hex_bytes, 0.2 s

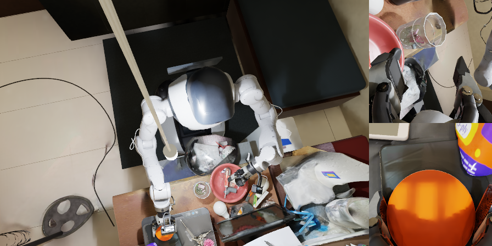R -103 1332 -252, 8 44 -90, -98 -12 -15, 112. L 258 1275 17, -69 54 -49, -67 -73 15, 61. Camera 1550, 0 97 26, 100 0 0

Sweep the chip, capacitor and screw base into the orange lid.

8A87FB7728327F67EF4327A58B78E56B6770746802
